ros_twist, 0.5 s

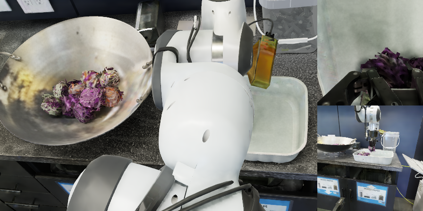R 734 -98 95, -1 2 -100, -99 11 1, 41. Camera 158 -196 873, 56 29 -78, 20 -96 -21

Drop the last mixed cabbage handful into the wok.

twist: {linear: {x: -0.056, y: 0.117, z: 0.176}, angular: {x: 0.02, y: -0.03, z: -0.20}}
gripper: {position: 0.001}
